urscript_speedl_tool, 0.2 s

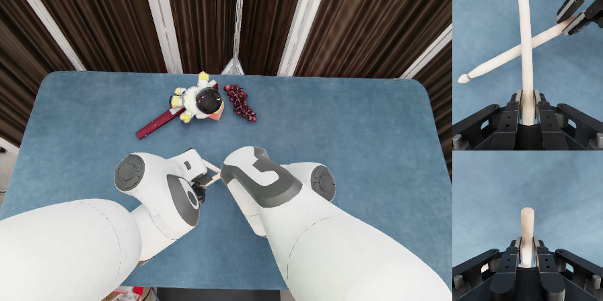R 69 795 216, -37 90 24, -53 0 -85, 14. L -63 794 212, 32 93 17, 51 -1 -86, 14. Camera 870, 2 93 38, 100 -2 0

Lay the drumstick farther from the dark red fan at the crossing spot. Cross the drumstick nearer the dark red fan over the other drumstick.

speedl(in_tool([0.031, 0.000, 0.069, 0.00, 0.00, 0.00]), a=5) # right
rq_move(254) # right
speedl(in_tool([-0.024, 0.003, 0.064, 0.02, 0.06, 0.01]), a=5) # left
rq_move(255) # left
